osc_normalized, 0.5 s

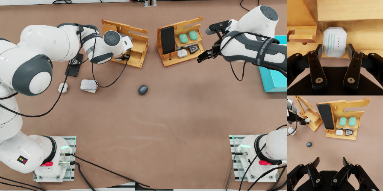R 416 -258 217, 8 32 -95, 41 -87 -26, 88. L 542 199 32, 28 6 -96, -28 -95 -14, 56. Camera -48 26 1045, 32 2 -95, -1 -100 -3

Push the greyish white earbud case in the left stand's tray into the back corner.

[0.000, 0.000, 0.000, 0.000, 0.000, 0.000, -1.00, -0.113, 0.035, 0.011, 0.000, 0.000, 0.000, -0.29]
